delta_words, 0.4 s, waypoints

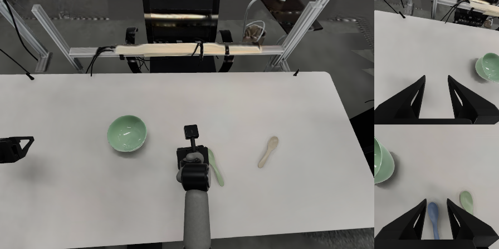R 28 686 178, -17 87 45, 98 10 17, 45. L -508 607 193, 10 73 67, 99 -17 3, 49. Base. Camera 772, 3 92 39, 100 -4 0

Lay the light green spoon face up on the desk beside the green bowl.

R right 83 down 10 near 42 tipnear 1 ccw 7 tipright 5 open 1 L right 0 tipaway 0 open 1 B500500501
